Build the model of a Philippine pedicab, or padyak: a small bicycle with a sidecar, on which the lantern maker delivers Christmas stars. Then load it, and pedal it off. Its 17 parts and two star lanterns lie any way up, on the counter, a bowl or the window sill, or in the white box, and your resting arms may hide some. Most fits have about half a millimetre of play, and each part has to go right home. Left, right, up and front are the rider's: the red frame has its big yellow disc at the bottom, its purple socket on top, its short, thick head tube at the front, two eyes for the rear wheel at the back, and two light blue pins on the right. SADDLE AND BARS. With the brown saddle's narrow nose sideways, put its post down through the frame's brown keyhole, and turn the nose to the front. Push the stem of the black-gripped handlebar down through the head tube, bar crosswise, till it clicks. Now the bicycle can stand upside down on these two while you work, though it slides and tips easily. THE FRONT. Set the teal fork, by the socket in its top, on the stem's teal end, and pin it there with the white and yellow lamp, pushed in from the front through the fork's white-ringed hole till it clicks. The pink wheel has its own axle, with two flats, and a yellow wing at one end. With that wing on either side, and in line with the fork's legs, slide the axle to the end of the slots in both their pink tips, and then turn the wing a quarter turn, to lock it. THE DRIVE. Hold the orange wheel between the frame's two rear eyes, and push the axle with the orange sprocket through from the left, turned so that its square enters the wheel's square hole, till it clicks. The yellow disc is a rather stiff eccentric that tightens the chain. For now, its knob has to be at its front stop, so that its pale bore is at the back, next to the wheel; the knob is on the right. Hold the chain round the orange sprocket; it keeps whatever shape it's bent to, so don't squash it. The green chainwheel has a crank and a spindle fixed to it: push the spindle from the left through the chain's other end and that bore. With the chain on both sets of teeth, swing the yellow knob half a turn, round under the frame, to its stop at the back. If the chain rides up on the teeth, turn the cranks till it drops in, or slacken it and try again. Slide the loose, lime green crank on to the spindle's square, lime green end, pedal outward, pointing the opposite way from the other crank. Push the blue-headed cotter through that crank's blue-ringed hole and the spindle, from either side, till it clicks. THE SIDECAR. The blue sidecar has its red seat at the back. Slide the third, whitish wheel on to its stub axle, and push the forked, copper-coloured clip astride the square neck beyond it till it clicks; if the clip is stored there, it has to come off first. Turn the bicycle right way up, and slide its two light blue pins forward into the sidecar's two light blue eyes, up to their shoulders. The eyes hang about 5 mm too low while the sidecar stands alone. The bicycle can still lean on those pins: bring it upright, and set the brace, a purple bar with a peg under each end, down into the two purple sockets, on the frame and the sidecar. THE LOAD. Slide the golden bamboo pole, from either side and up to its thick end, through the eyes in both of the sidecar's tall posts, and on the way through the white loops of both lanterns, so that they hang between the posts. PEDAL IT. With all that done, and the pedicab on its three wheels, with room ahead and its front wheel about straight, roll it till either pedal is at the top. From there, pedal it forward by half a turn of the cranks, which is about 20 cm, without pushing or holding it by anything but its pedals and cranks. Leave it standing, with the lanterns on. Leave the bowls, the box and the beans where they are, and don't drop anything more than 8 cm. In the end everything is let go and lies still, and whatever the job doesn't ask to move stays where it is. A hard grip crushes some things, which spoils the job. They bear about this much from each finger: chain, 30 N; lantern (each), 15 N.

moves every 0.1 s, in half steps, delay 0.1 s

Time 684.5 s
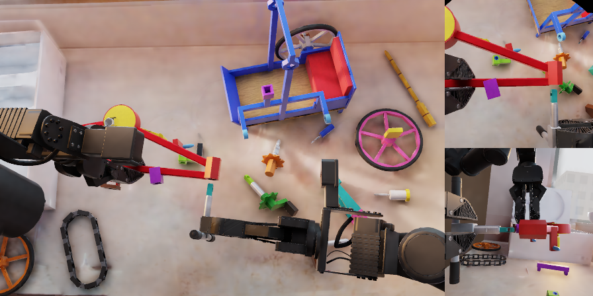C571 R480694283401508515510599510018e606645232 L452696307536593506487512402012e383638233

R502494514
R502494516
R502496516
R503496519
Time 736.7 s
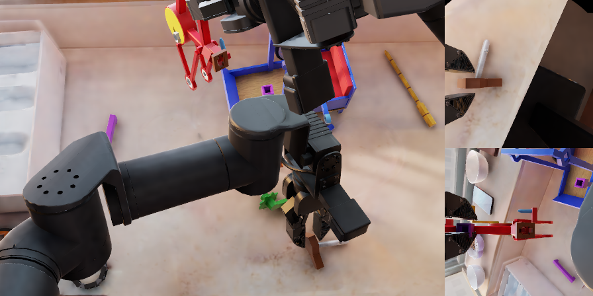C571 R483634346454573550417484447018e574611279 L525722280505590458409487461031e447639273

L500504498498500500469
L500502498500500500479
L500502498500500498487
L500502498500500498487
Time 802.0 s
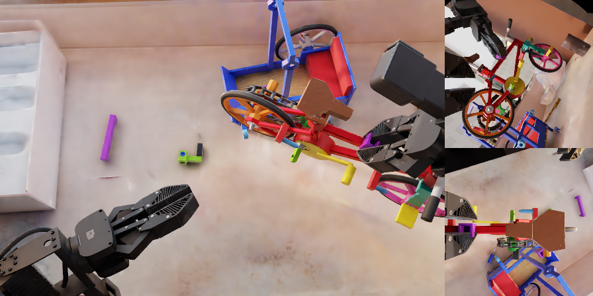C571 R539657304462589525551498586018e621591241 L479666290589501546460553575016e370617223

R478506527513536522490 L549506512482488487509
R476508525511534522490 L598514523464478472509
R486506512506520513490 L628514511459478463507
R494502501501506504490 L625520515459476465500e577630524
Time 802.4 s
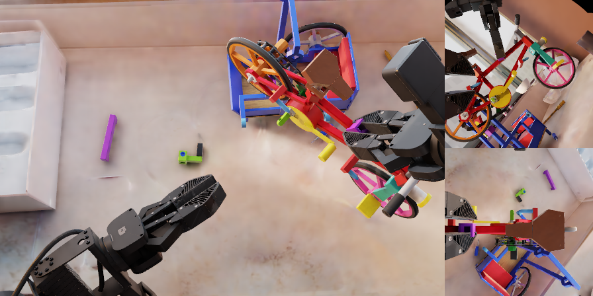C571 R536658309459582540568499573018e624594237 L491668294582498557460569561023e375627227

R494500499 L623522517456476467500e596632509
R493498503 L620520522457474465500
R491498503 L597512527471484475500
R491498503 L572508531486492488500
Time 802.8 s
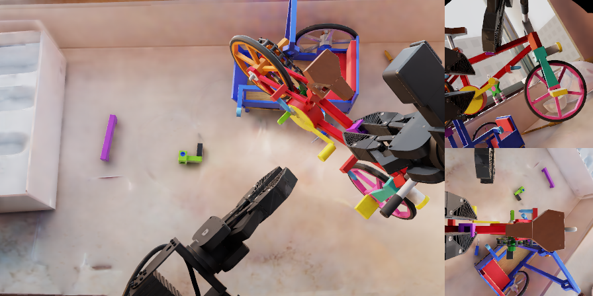C571 R536658309459582540569499572018e624594236 L516672299571499571471591531025e394651231

R494498501 L533502525494496497500
L511498508
hold
hold
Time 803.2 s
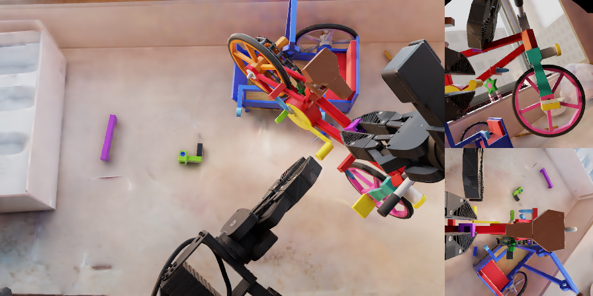C571 R535658309459582541569499572018e624594236 L523673303569500572473593526025e402656234

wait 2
L509502509
L516504515500500498500
L518502517
L511502510
L509498507
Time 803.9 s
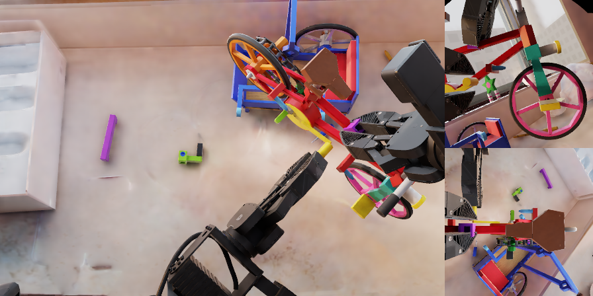C571 R535658309459581541569499572018e624594236 L525673305569499572474593526025e404658235

L511500508
L510500512
L510500512
L510498512
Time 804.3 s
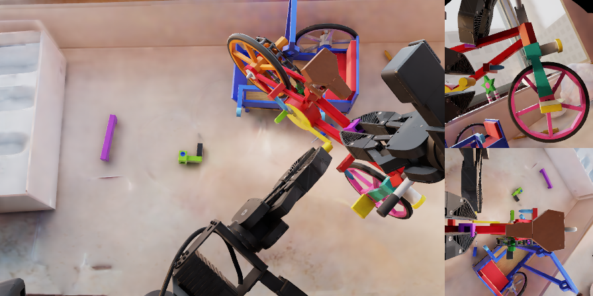C571 R535658309459581541569499572018e624594236 L527674307569499572474593526025e406658236

L509500507
L503500505500502500475
L502500500498502500475
L498498502500500500484
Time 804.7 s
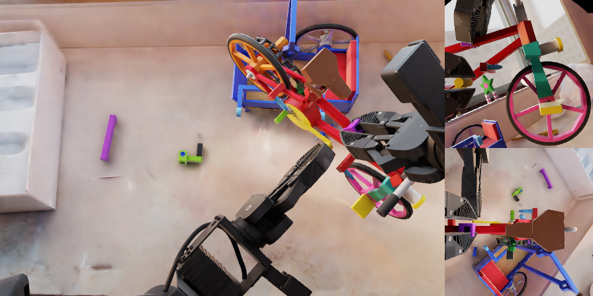C571 R535658309459581541569499572018e624594236 L528674308570500572474593525015e407658237

L498498500500500500487
L500500500500500500487
L500500502500500500487
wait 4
L500518500
L500534500
L493548503
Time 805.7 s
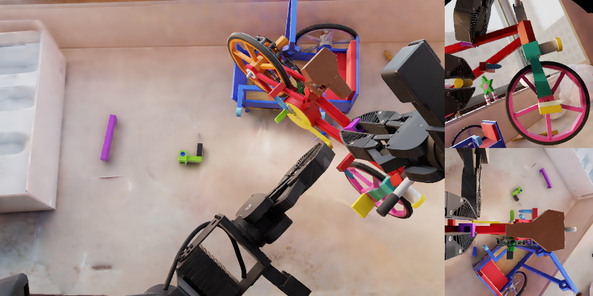C571 R535658309459581541569499572018e624594236 L529675308570499571475593526014e407658237

L491550507
L486548512
L483544516
L479538519
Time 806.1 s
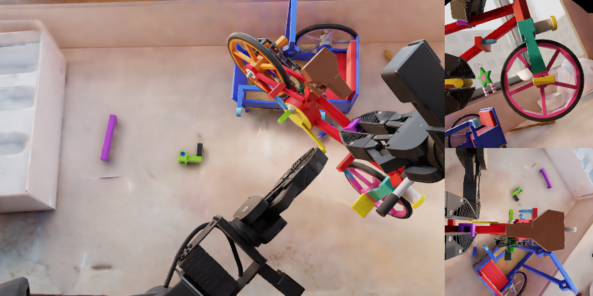C571 R535658309459581541569499572018e624594236 L526685310570499571475593526014e408659236

L476534523
L472530526
L469526528
L467520529
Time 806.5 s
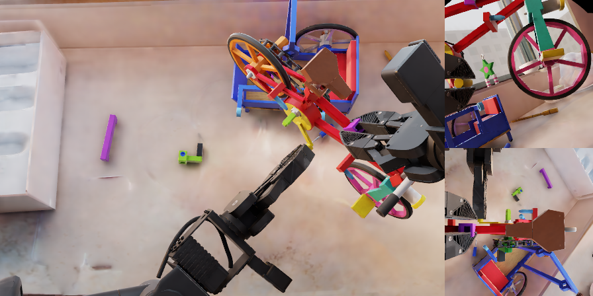C571 R535658309459581541569499572018e624594236 L523690314570499571475593525014e407659236

L465514531
L465508533
L467502533
L467494533
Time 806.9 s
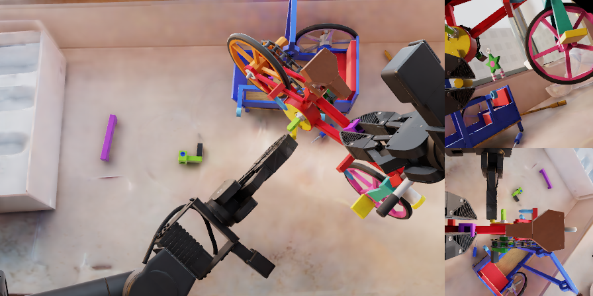C571 R535658309458581541569499572018e624594236 L516692320570500571475593525014e405657237

L467490533
L472488526
L479488519
L483488516
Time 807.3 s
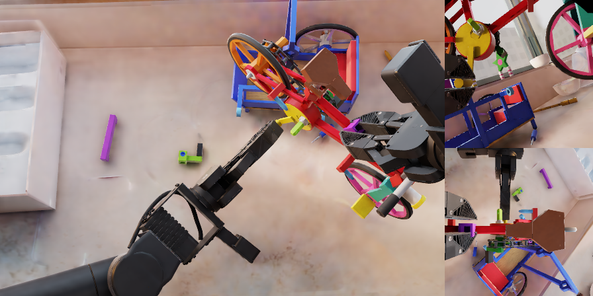C571 R535658309459581541569499572018e624594236 L510690325570500571475593525014e401654239

L483486516
L484484514
L486484514
L486482514
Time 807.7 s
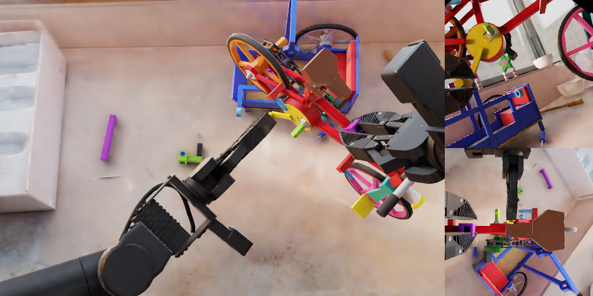C571 R535658309459581540569499572018e624594236 L508688328570500571475593525014e399652240

L486480514
L488478512
L488478510
L490476511
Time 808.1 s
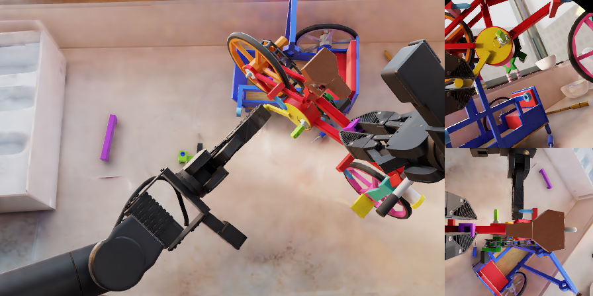C571 R535658309458581541569500572018e624594236 L506685330570500571474593525014e397650240

L491474509
L493474507e493496495
L493474507e493496495
L495476505
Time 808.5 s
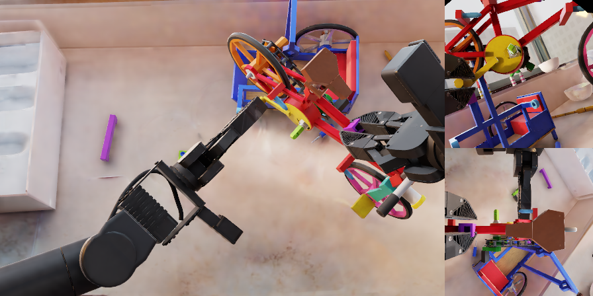C571 R535658309459581541569499572018e624594236 L504680331570500571474593525013e395648240

L495476503
L498476502
L498476502
L498484502
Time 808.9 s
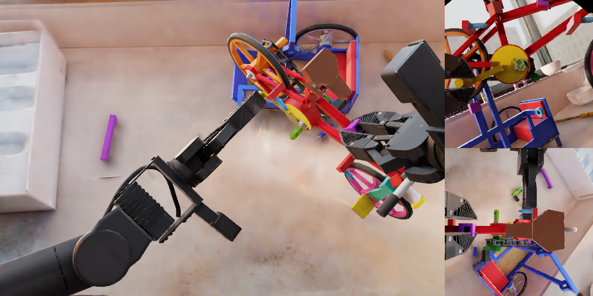C571 R535658309459582541569499572018e624594236 L504675331570500572474593525013e394647240

L498494502
L500496500
L500496500
L500496502
L500496502
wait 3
L500498500500498498514
L500498500500500500512
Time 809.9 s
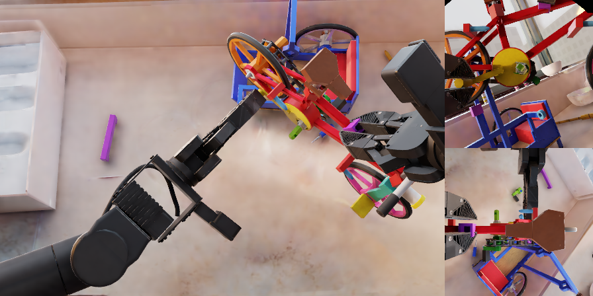C571 R535658309458581541569499572018e624594236 L504674332569500572474593525014e393646240

L502500498500500500510
L503504494
L503506496
L503506496
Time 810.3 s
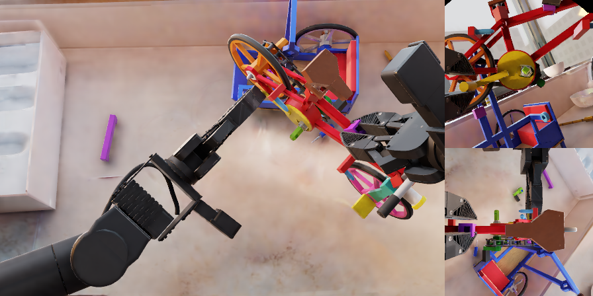C571 R535658309459582540569499572018e624594236 L503673332569499572475593526024e393646240

L503506496
L500504498
hold
hold
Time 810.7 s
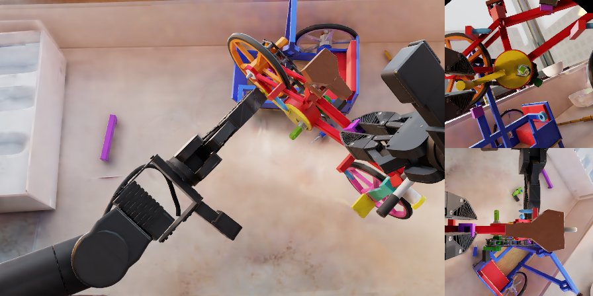C571 R535658309459582541569499572018e624594236 L504674332569499572475593525024e392646239

hold
L474502474500502502500
L449504450
L448524460507522523500
L459538478514540543500
L448536506520544552516
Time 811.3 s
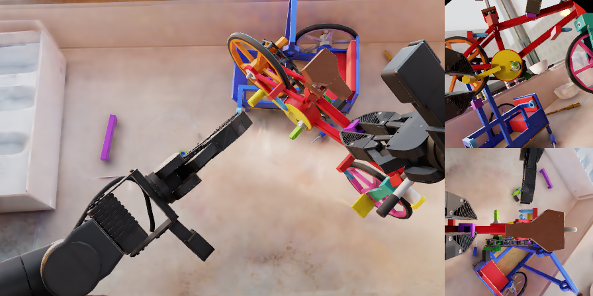C571 R535658309459581541569499572018e624594236 L495679323580509560465587534024e384637238

L456538507518546553516
L456536511518544553512
L457532514518544551500
L458536512518546551500
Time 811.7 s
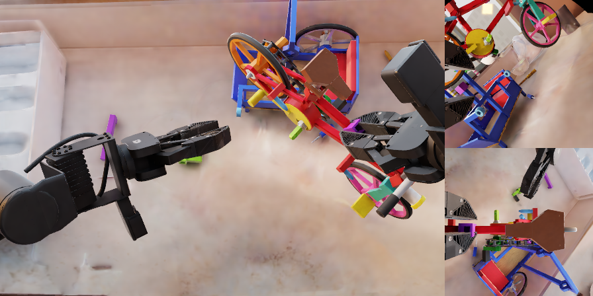C571 R535658309459581541569499572018e624594236 L487689322587537532451564559040e381626245

L462534512519546549500
L464534511519546549500
L464534509516548551500
L467534507516548551500
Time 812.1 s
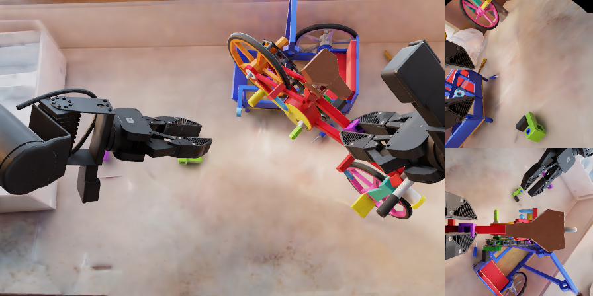C571 R535658309459581541569499572018e624594236 L480697322577562511456541580040e385620255

L466534509518546551500
L465536505516546551500
L467536503516548551500
L465538503516548551500e550482546
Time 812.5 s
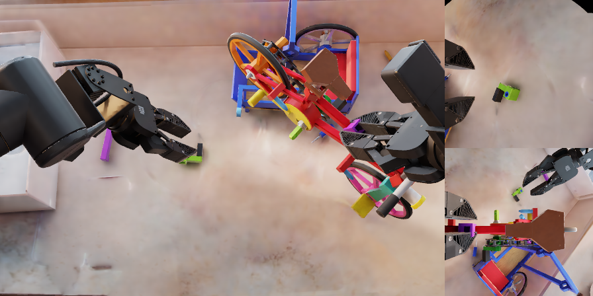C571 R535658309459581541569499572018e624594236 L471707323545589498479513597040e395614267

L466540499514548551500e552484542
L481550495510536538500
L493558495506524525500
L493538495502510512500
